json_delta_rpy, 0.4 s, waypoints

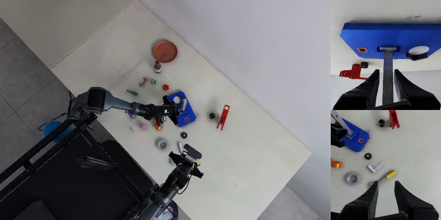R 237 -265 221, 45 9 -89, 20 -98 0, 29. L 401 -45 77, 67 -26 -70, 35 94 -2, 28. Camera 105 -255 1337, 18 20 -96, 73 -68 0

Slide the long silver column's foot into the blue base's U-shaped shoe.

{"right": {"position": {"x": 0.0, "y": -0.1, "z": -0.1}}, "left": {"position": {"x": -4.6, "y": 4.3, "z": -1.9}, "rotation": {"roll": 1.0, "pitch": 0.8, "yaw": 0.4}, "grip": 0.27}}
